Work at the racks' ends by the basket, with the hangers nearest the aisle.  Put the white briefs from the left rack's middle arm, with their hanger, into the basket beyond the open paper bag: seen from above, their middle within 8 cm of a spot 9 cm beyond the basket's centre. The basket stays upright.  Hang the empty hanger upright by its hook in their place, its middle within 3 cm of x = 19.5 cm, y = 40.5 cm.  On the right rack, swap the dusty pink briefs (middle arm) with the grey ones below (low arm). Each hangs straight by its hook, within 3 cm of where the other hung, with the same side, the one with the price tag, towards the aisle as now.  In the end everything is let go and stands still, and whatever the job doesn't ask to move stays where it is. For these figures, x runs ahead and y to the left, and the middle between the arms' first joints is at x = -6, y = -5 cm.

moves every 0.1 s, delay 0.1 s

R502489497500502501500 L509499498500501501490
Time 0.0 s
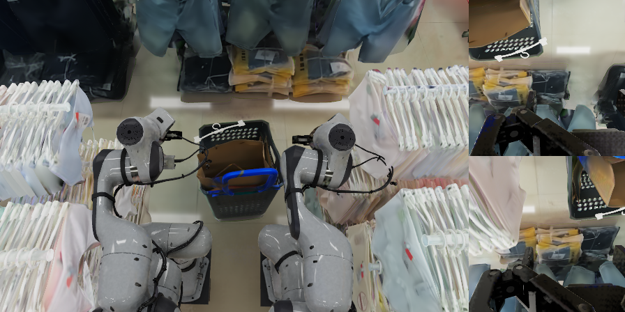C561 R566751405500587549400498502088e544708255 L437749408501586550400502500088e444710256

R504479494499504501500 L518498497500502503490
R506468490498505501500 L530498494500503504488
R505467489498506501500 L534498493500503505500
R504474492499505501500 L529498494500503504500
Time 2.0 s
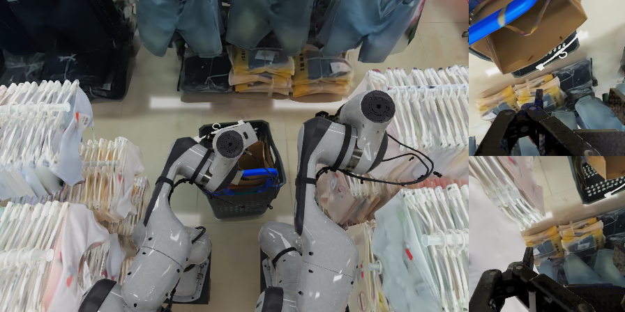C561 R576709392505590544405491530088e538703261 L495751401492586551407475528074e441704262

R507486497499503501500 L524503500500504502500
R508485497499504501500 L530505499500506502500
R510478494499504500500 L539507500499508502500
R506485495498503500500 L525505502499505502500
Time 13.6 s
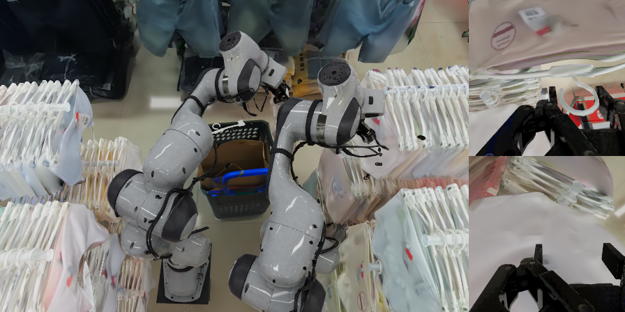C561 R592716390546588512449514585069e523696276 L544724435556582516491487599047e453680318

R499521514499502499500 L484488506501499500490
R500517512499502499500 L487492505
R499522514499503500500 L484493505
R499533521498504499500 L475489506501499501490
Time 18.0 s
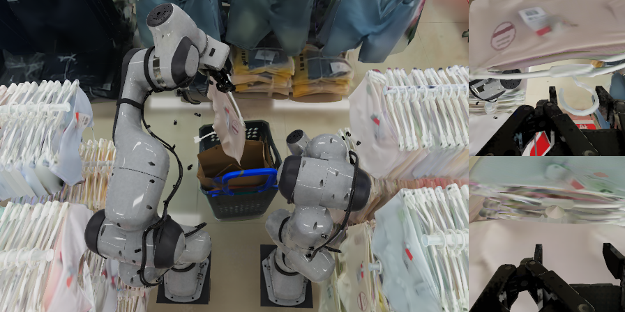C561 R596829399549586488494517598069e553682334 L497697424541588523472488595047e446682299

R501511492 L497498497499498501490
R502507496501501500500 L497500498
R500507496 L498499500
R500506495502501501500 L499499500500498501490
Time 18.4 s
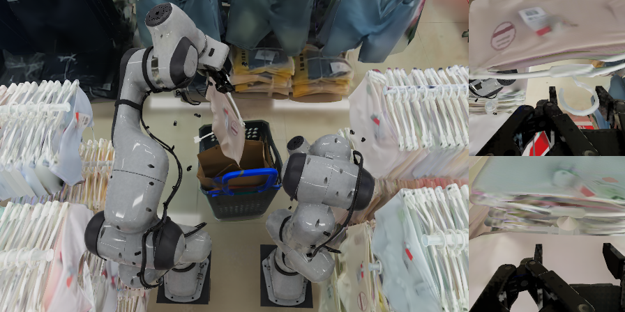C561 R596834394548587488496516599069e555682335 L497696422540589523471489595047e446683299

R500505496 L498499499
R501505496
R501505496 L498500499
R500504499
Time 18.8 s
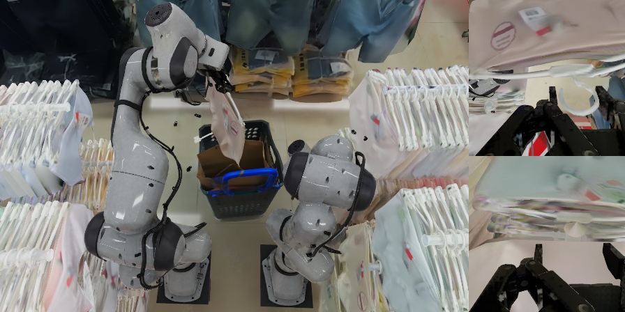C561 R596836392547587489496515599069e556682335 L496695422540589523470489595047e446683298

hold
R501500502
R501500502
hold
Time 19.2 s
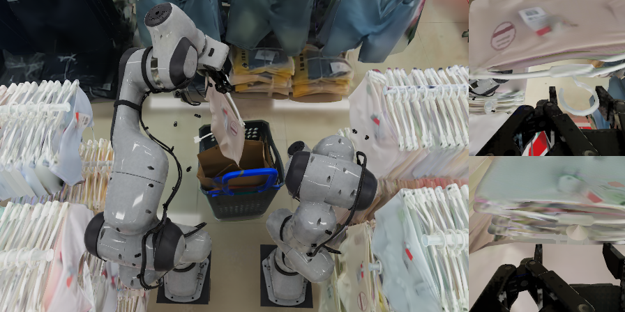C561 R596836392547588489496514599069e557683335 L496695421540589523469489595047e446683298

hold
hold
hold
hold
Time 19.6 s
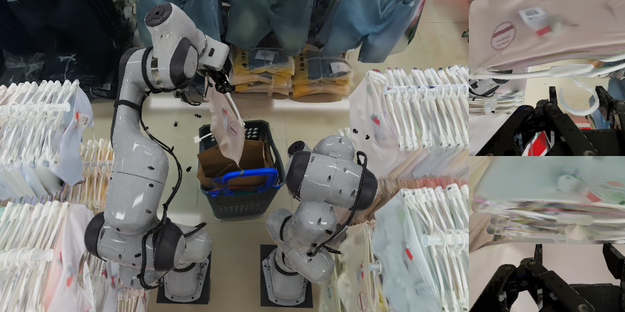C561 R596836392547588489496514599069e558683336 L496695422539589524469489594047e446683298

hold
R501502500500501499500
R502505501
R502508501
R503508501500501499500
R503507500
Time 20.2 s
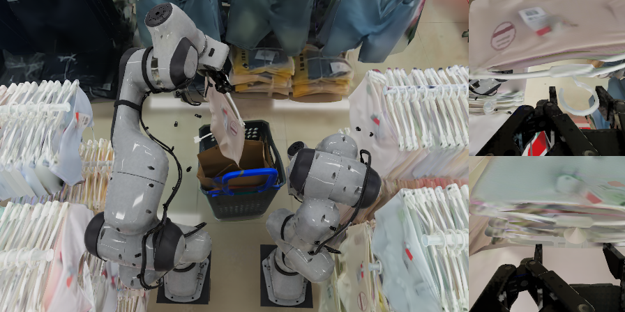C561 R597838393548587489498514599069e560684338 L496695422539589524469489594047e446683298

R502506501500500498500
R501504501
R502505501
R502506501500500499500
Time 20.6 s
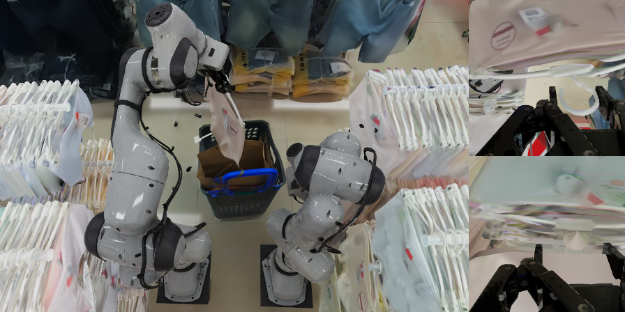C561 R597841393549586488498514599069e564685341 L496695422539589524469489594047e446683298

R503507500
R502507501500501498500
R502506501
R502507501
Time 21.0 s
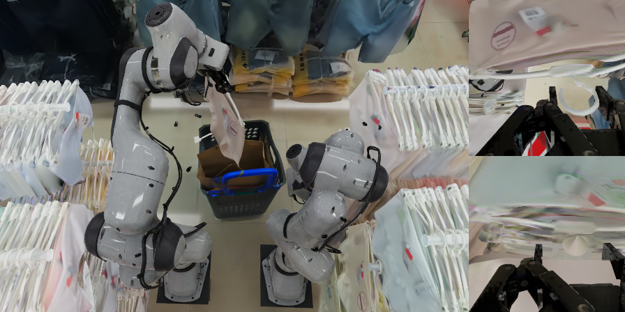C561 R598844393551585488499515599069e567687343 L496695422539589524469489594047e446683298

R502505501
R502503501500500499460
R500502500500500499460
R499501500500500499460
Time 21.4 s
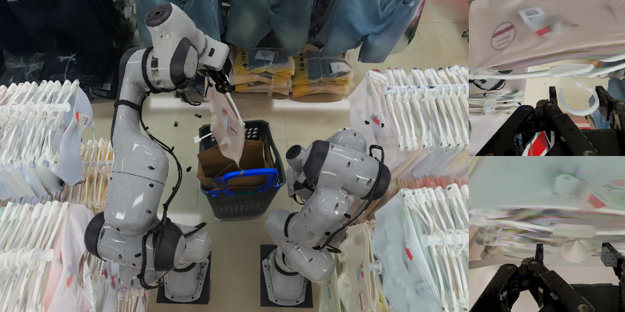C561 R599845393552585488500515599057e569688345 L496695422539589524469489594047e446683298

R500500500500500500461
R499499503501500501470
R499500502501500501470
R499497502501499501470
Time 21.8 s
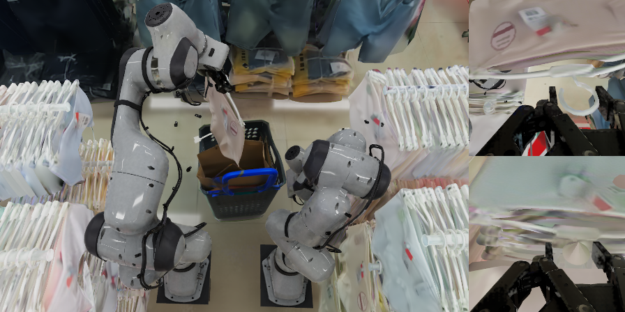C561 R599846393552584488500515599048e569688345 L496695422539589524469489594047e446683298

R499494502
R498493501500500501490
R497495498500500502490
R495496498500500503490
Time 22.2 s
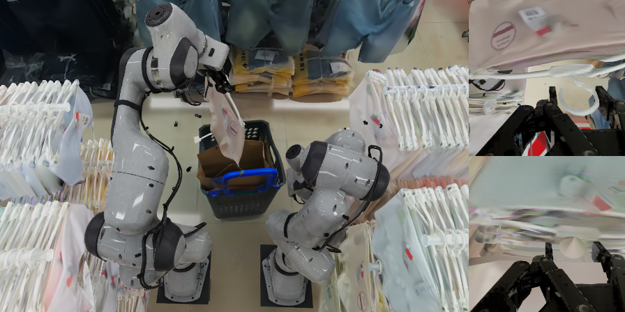C561 R599844394551585489499514599048e568687344 L496695422539589524469489594047e446683298

R494497498500500504490
R493498499499499504490
R491499499500499504490
R492499498500500504490
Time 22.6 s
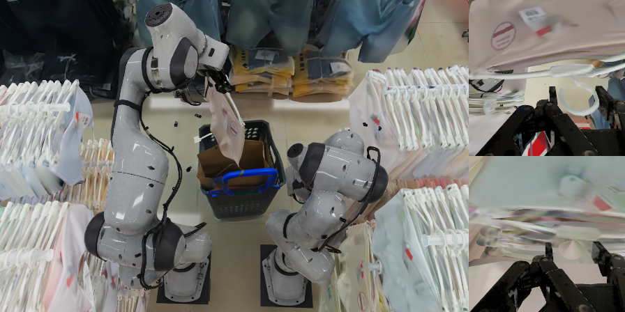C561 R596843394546588489497514599048e566686342 L496695422539589524469489594047e446683298

R492499498500500504490
R492499499500499503490
R494499499500499503490
R497498499
